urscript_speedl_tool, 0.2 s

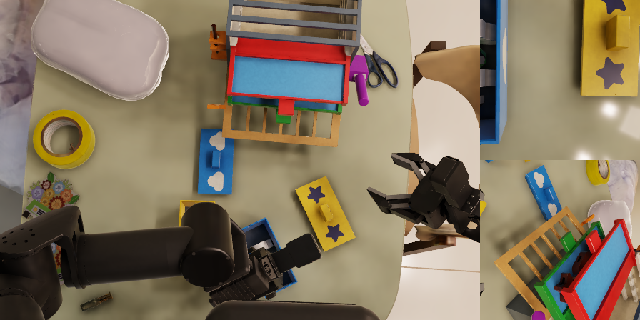R 251 966 191, -66 57 49, 60 1 80, 68. L 60 1118 40, 28 95 14, 43 0 -90, 28. Camera 1168, 0 97 22, 100 0 0

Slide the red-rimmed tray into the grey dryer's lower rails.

speedl(in_tool([0.000, 0.000, 0.000, 0.00, 0.00, 0.00]), a=5) # right
rq_move(93) # right
speedl(in_tool([0.016, 0.005, -0.064, 0.00, -0.01, 0.01]), a=5) # left
rq_move(188) # left
